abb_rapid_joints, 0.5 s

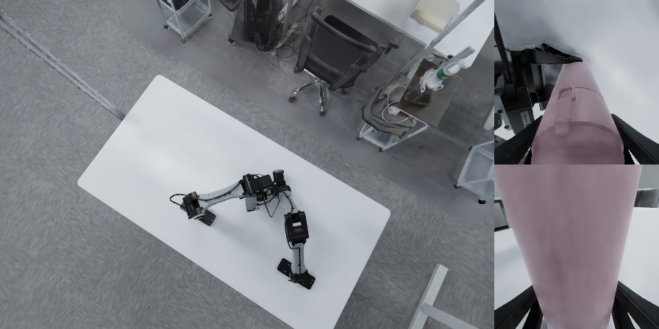R joints 41 142 91 -20 -87 -69, 230 118 47, -65 76 -5, 76 65 -4, 62. L joints -39 95 89 -84 0 98, 228 123 168, 0 0 -100, -69 73 0, 62. Camera 113 72 1493, 17 10 -98, 52 -85 1
T_ROB_R: MoveAbsJ [41.3,142.2,91.4,-20.3,-87.1,-68.6], vmax, fine, tool0;
T_ROB_R: g_MoveTo 62.1;
T_ROB_L: MoveAbsJ [-39.2,95.5,89.4,-84.0,0.3,97.6], vmax, fine, tool0;
T_ROB_L: g_MoveTo 62.1;

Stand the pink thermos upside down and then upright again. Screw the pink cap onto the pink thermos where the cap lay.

T_ROB_R: MoveAbsJ [41.3,142.2,91.3,-20.5,-87.1,-68.5], vmax, fine, tool0;
T_ROB_R: g_MoveTo 21.5;
T_ROB_L: MoveAbsJ [-39.4,96.2,89.3,-84.1,-0.1,116.1], vmax, fine, tool0;
T_ROB_L: g_MoveTo 20.9;
